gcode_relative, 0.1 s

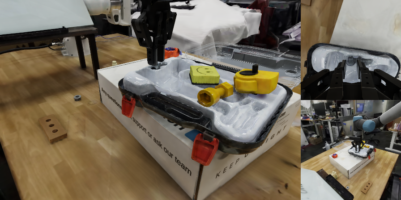R 539 -126 198, 0 0 -100, 99 11 0, 22. Camera 208 -388 331, 66 56 -51, 64 -77 -1

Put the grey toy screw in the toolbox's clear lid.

G91 G1 X-0.2 Y0.4 Z-1.1 A0.0 B0.0 C0.0 S22.4
